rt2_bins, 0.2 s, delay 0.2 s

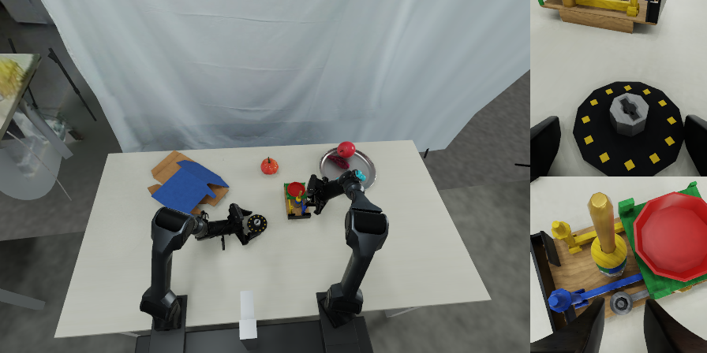R 393 -234 71, 16 45 -88, 94 -33 0, 28. L 321 -3 12, 32 -82 -47, -93 -37 1, 90. Camera -149 -11 1054, 56 -4 -83, -3 -100 3

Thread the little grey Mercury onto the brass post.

0 129 129 125 128 128 128 186 128 128 128 128 128 128 25
